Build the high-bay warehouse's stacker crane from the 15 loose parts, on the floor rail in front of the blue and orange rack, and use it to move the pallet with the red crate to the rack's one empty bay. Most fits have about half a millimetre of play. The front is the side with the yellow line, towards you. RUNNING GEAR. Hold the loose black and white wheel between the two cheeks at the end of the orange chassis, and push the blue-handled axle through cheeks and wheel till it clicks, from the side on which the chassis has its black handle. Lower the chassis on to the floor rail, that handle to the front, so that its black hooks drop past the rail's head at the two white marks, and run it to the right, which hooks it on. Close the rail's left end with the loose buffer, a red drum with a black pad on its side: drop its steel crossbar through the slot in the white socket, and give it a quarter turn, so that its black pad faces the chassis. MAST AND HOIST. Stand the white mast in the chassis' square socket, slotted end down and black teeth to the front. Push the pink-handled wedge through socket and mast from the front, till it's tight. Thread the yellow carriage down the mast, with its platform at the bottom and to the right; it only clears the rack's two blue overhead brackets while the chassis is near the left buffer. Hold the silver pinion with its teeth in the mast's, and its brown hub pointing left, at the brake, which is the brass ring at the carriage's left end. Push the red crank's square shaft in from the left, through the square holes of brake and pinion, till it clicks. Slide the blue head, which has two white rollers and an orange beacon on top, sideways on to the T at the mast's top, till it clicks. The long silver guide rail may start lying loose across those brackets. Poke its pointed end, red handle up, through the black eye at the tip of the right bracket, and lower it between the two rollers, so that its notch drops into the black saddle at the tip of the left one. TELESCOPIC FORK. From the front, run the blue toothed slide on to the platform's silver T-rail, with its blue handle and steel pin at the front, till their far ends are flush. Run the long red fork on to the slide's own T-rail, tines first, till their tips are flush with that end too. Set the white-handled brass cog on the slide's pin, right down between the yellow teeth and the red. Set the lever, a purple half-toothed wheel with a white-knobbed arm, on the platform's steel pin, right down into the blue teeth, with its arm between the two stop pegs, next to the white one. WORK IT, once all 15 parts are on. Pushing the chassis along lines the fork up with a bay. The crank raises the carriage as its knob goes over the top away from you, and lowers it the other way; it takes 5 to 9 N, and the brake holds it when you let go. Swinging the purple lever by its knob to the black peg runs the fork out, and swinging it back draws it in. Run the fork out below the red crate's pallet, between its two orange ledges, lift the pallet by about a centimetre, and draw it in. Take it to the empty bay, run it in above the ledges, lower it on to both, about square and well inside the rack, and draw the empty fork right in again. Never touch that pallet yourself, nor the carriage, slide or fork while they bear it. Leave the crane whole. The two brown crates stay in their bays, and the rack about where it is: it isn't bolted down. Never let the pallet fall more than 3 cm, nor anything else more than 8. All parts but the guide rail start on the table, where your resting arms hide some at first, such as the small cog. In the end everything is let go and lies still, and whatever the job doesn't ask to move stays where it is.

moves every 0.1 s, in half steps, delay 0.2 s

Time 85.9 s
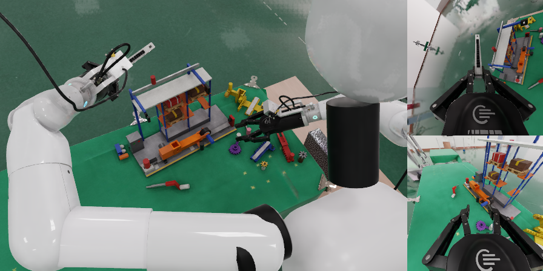C555 R527764437410543501499496600052e634694392 L437684433508557581559563450020e441633298

L567474490495524513490
L574478487495530515490e503488525
L559484489496524511490e502494523
L557492486495522513490
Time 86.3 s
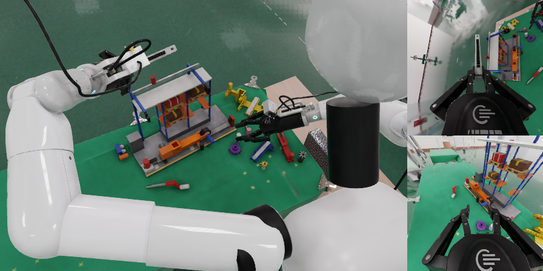C555 R527764437410543501499496600052e634694392 L450677431516561577543567439020e441629302

L566498482494528519490
L553496490495522513490
L549504489493522513490
L556514482492528519490
